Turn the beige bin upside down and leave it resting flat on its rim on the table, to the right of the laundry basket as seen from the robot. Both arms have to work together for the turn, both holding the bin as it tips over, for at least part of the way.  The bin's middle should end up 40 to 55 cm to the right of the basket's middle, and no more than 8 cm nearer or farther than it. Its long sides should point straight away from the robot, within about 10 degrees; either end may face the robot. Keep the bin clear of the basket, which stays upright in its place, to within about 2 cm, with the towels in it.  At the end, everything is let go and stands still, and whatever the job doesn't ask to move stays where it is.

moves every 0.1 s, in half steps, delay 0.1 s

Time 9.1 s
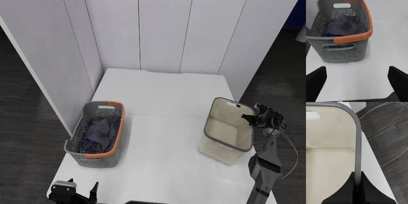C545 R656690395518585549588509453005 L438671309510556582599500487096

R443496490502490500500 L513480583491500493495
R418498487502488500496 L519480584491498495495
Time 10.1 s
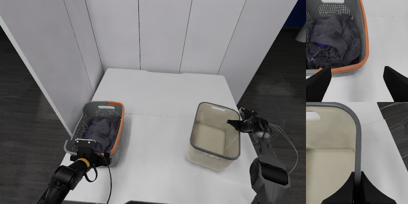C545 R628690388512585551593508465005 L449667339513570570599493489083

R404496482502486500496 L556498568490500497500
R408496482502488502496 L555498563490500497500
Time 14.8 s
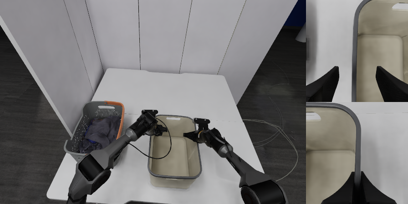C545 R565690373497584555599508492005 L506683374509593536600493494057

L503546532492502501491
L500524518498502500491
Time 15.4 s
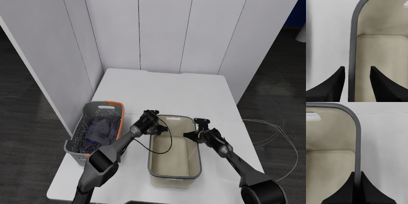C545 R565690373497584555599508492005 L507690378508594532600494493037

L496500504500500500491
L496500502500500500491
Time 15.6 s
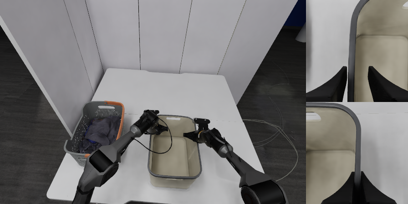C545 R565690373497584555599508492005 L507689378508594533600493493030

L496500502500500500491
L496500500500500500491
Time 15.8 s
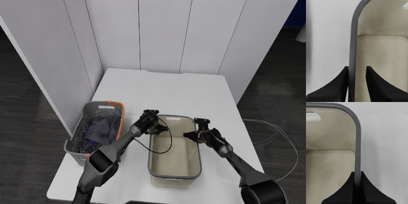C545 R565690373497584555599508492005 L507689378508594533600494494023

L498500500500500500491
L500500500500500500491
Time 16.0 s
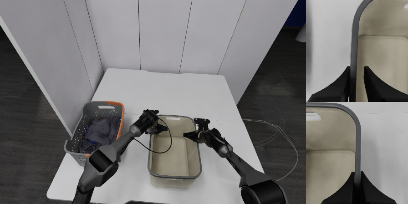C545 R565690373497584555599508492005 L506689378508594533600494494017

L500500500500500500493
L502500500502502500494
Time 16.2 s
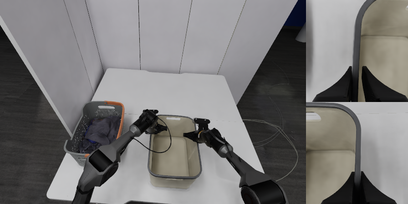C545 R565690373497584555599508492005 L506689379508594532600494494011

R500504498 L504500500502502500495
L506498499502502498495
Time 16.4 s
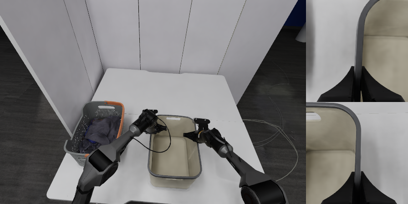C545 R565690373497584555599508492005 L505690379507594532600495493007

L506498499502500498495
L506498499502500498495
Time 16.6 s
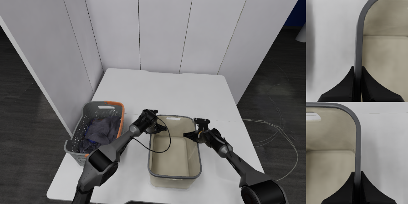C545 R565690373497584555599508492005 L505690379507594532600495493007

R500484502 L504480502508500497506
R500466504 L504460504516500496500
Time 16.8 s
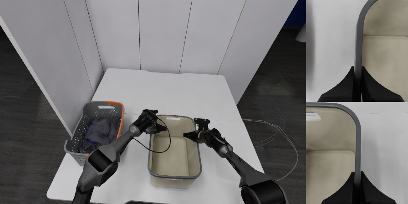C545 R565690373497584555599508492005 L505690379508594533600494493007

R499432508 L505426510530498495500
R496398519 L504392518542498496500
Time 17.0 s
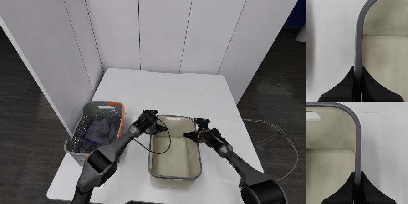C545 R566689372499586552599507492005 L505689378507594535600495493007

R495376529 L501368528553500492500
R495370531508498503500 L501360532557500492500
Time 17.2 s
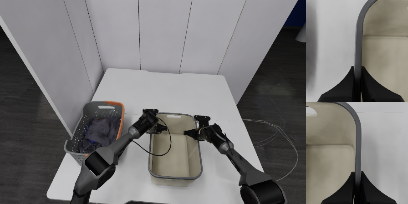C545 R566681374499586551600506492006 L505681379507589546600496493007

R495378533522500502500 L502368534557500492500
R498388534536500502500 L504376534555500492500
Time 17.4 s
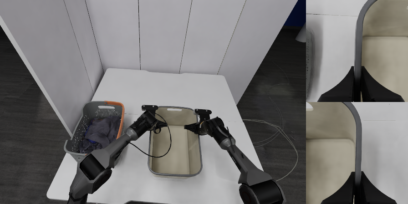C545 R565673376498585553600506493005 L505673382508582557600496492007

R498396538546502501500 L506386538555502490500
R501394544554500500500 L508386541557502490500
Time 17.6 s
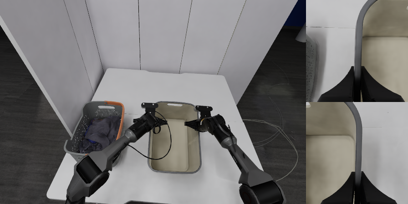C545 R565669378499580560600506494006 L504668384507575566600497492007

R501398548558500500500 L511392545559504490500
R502404552558500500500 L511398549561504489500
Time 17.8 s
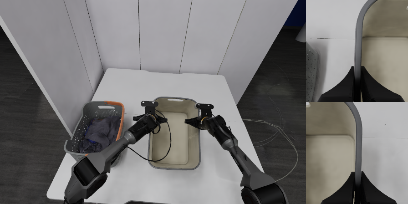C545 R565664382500572569600506494006 L505663387508566575600498491007

R502412556560500500500 L511408551561504489500
R502418558560500500500 L512412553561504487500
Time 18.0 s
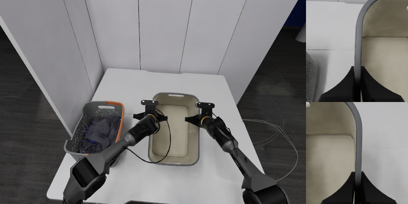C545 R565661386501563577600506494006 L505660392509555583600498491007

R501446562556498498500 L512440555555504490500
R503470562550496499500 L512466555549504491500
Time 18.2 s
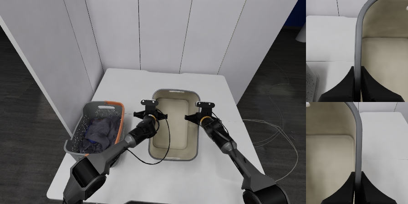C545 R566659390502552585600505495006 L505657396510543590599498490007

R501480550538496500500 L510476541535504490500
R498496536524496501500 L507492527521504492500
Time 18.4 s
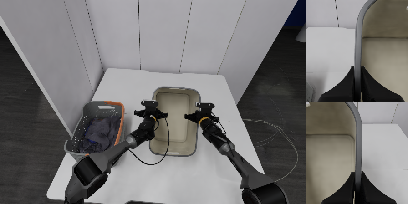C545 R566661394503544590600505495006 L506660400511534593599498489007

R499496524516496500500 L506494515513504495500
R498494518512496501500 L505492508510502495500
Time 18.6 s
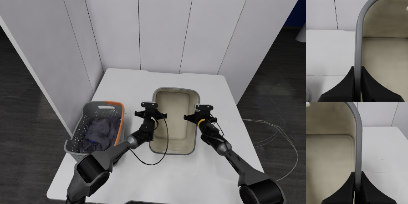C545 R566664395503542591600505495006 L506662401512532594599497488007

R498492516510494501500 L505490506510502495500
R498498514506496501500 L505496506508502497500
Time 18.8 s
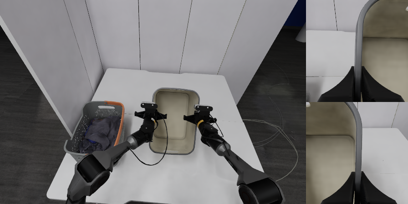C545 R566664396502540592600505495006 L506662402513531594599497488007

R497496512504496502500 L505496506
R499502512 L504500504502500498500
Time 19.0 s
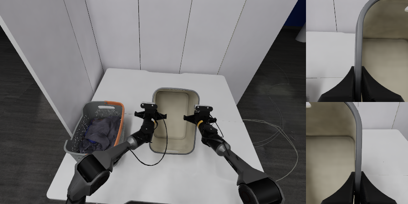C545 R566664396502539592600506496006 L506662402513529595599497487007

R499508510 L506506503
R499514510 L506510501
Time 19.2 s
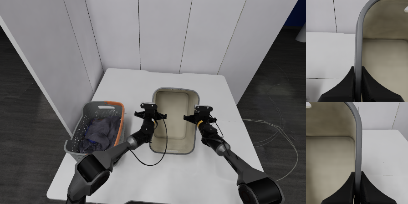C545 R566664396502538592600506496005 L506662402513529595599497487007

R499518510498496500500 L506516501
R497522510 L506520501498500498500
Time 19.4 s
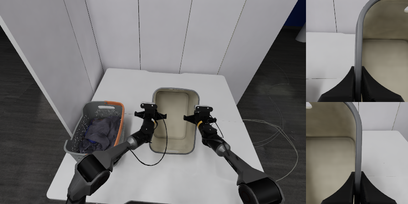C545 R566664396501537593600506496005 L506662402513529595599497487007

R499520510 L506520501
R499520510 L504518502
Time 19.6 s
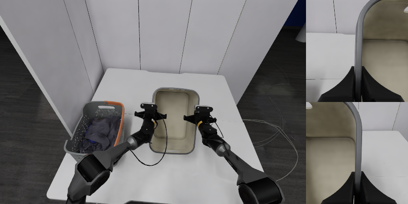C545 R566664396501537593600506496005 L506662402513528595599497487007

R499520510 L504518502
R497520508 L506518501
R497520508 L506518501
R499520510 L504518502
R499520510 L504518502
R499520508 L504516502
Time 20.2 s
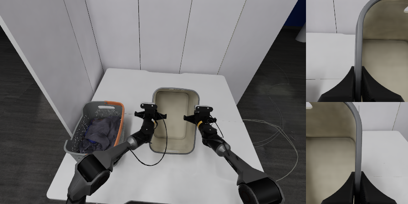C545 R566664396501537593600506496005 L506662402513528595599497487007

R497528492492498501508 L502522482494500499508
R495534474488498501500 L502528464490500499500
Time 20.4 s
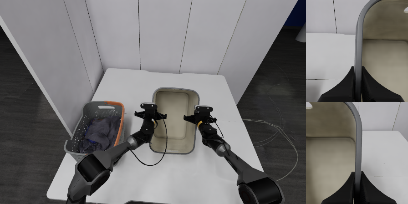C545 R566664396501537593600506496005 L506662402513528595599496487007

R492540449486498501500 L499534436486500499500
R492544428484498502500 L497538416484500502500
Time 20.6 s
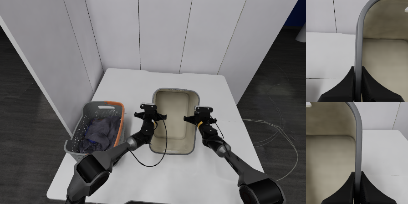C545 R566665393501539592600506497005 L506663399514529595599496487007

R493540430484498502500 L497538420484500502500
R490540429484498502500 L497540416484500502500
